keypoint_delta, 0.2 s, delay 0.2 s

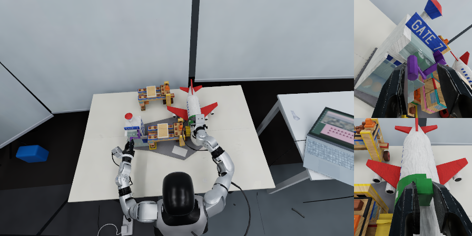R 98 943 572, -8 38 92, 100 1 8, 18. L -298 996 449, 2 9 100, 70 -71 5, 36. Camera 1153, -2 85 52, 100 2 0

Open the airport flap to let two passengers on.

R500500500514500501486500499 L501513510499505499505499499
